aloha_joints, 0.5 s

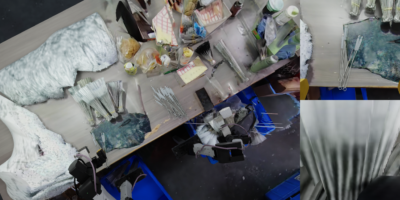R joints -111 111 49 -23 -8 -109, -82 -524 -66, 11 -14 -98, -3 -99 14, 83. L joints 14 78 97 -84 6 12, 273 281 297, 45 1 -89, 1 -100 0, 94. Camera 286 -95 1341, 10 -5 -99, -49 -87 0
[0.244, 1.355, 1.699, -1.468, 0.108, 0.211, 1.00, -1.930, 1.933, 0.849, -0.396, -0.147, -1.900, 0.88]

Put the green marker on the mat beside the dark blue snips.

[0.244, 1.356, 1.699, -1.468, 0.108, 0.211, 1.00, -1.937, 1.783, 0.930, -0.620, -0.142, -1.907, 0.88]
